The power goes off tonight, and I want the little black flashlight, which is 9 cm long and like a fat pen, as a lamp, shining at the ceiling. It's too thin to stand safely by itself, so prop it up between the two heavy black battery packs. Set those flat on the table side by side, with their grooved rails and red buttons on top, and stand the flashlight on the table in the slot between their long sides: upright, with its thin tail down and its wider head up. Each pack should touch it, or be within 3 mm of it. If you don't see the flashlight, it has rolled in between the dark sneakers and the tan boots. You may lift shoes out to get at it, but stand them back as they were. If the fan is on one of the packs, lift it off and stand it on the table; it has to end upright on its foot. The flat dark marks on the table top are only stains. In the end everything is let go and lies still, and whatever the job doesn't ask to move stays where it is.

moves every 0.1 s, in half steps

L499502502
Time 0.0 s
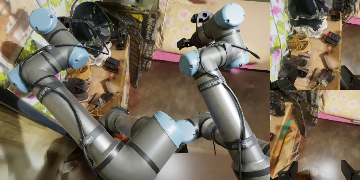C561 R568643390495588547600501508087 L429646383499589545600499505087

L499506508499496497500
L496512518496492494500
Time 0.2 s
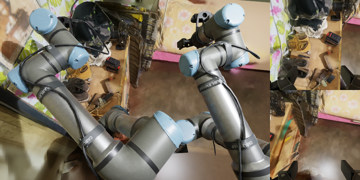C561 R568643390495588547600501508087 L429646384499589545600498506087

L494520528494486489500
L494526539491482485500
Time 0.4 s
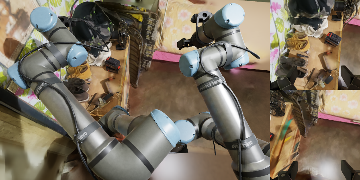C561 R568643390495588547600501508087 L428649386500590543599494511087

L494534548489478484500
L497542557488474484500
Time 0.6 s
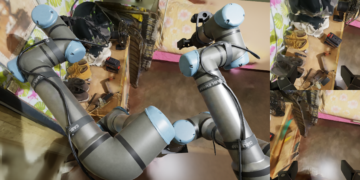C561 R568643390495588547600501508087 L428652391502592540598490518087

L499550563488472484500
L504560570486468483500
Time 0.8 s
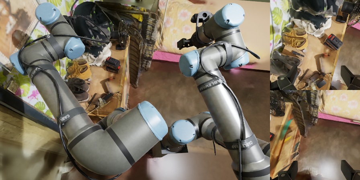C561 R568643390495588547600501508087 L428657396504593536595486528087

L511568575483466484500
L518578578480464485500
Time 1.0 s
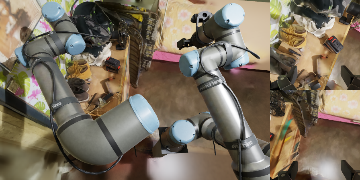C561 R568643390495588547600501508087 L429663403505595531591483539087

L525584578480464487500
L531594579480462487500
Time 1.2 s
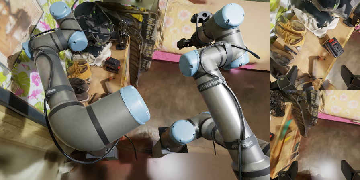C561 R568643390495588547600501508087 L431671410506597525585482550087

L540598579480462491500
L546604575479462493500
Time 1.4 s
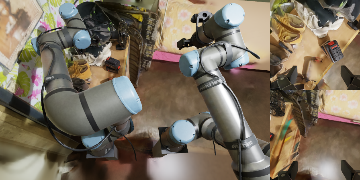C561 R568643390495588547600501508087 L435680417506598520578483561087

L553606569480464496500
L556608562482464496500
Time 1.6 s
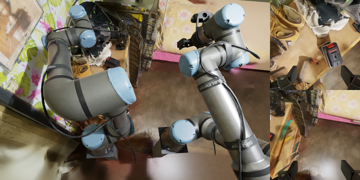C561 R568643390495588547600501508087 L440690423506599514570486570087

L559606554483466499500
L558602547484468502500
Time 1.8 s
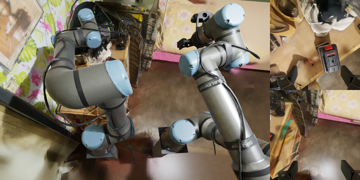C561 R568643390495588547600501508087 L445700427504599509562490578087

L557596540485470504500
L552586531488474503500
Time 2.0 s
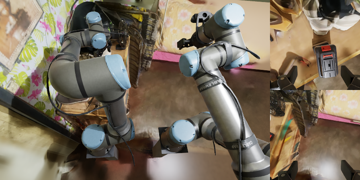C561 R568643390495588547600501508087 L449706430503600506556494582087

L548574525489478504500
L538562519492482503500
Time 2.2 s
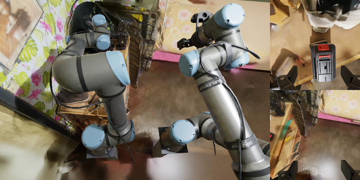C561 R568643390495588547600501508087 L454715433501600502549498587087

L530546515494486504500
L516528509497492503500
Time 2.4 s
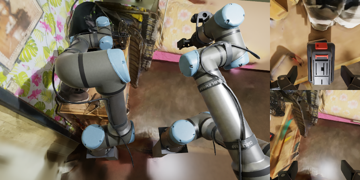C561 R568643390495588547600501508087 L456718433500600500546500589087

L508512506
L501504503
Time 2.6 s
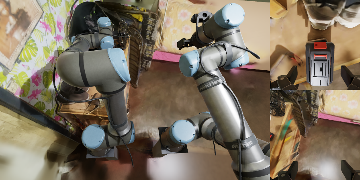C561 R568643390495588547600501508087 L457720434500600499545501589087

hold
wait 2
L502512501
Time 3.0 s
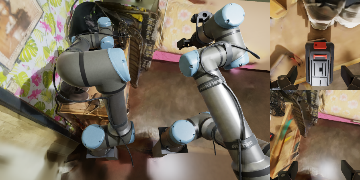C561 R568643390495588547600501508087 L457720434500600499545501589087

L502522501
L502528501
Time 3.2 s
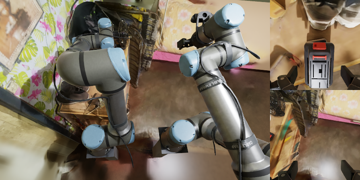C561 R568643390495588547600501508087 L458722434500600500545500589087

L503530499501502498500
L504532500
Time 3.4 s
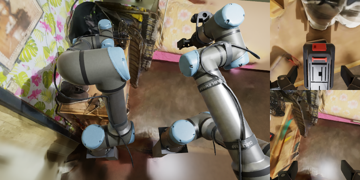C561 R568643390495588547600501508087 L458724434500600500545500589087

L505532498
L503520499
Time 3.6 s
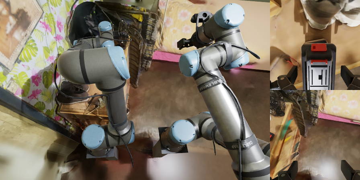C561 R568643390495588547600501508087 L458727434500600500545500589087

L501508498
L501502498500500500460
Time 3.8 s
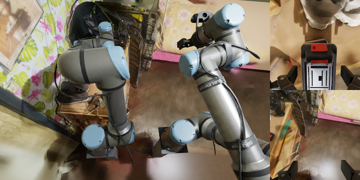C561 R568643390495588547600501508087 L458727434500600500545500589087

L501502498500500500460
L501502498500500500460
